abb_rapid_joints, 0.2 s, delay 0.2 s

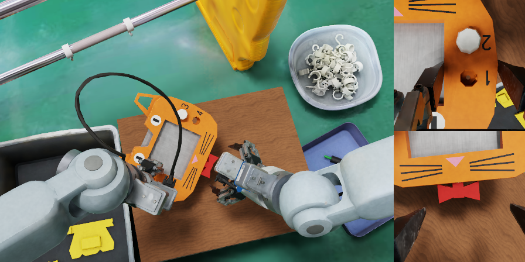R joints 9 45 -94 122 75 -20 46, 371 -48 247, 52 33 -79, 75 -61 25, 92. L joints 11 -36 54 -116 20 25 57, 362 97 247, 17 -25 -95, -77 57 -29, 55. Camera 114 61 1193, 35 -8 -94, -21 -98 0
T_ROB_R: MoveAbsJ [8.9,44.6,-93.6,122.3,74.7,-20.1,45.8], vmax, fine, tool0;
T_ROB_R: g_MoveTo 91.9;
T_ROB_L: MoveAbsJ [10.9,-36.0,53.8,-116.0,20.2,24.6,57.5], vmax, fine, tool0;
T_ROB_L: g_MoveTo 54.9;

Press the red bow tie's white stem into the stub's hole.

T_ROB_R: MoveAbsJ [10.6,30.9,-91.8,115.0,74.4,-0.6,19.4], vmax, fine, tool0;
T_ROB_R: g_MoveTo 100.3;
T_ROB_L: MoveAbsJ [8.5,-34.8,55.0,-118.7,30.5,23.3,60.1], vmax, fine, tool0;
T_ROB_L: g_MoveTo 40.8;
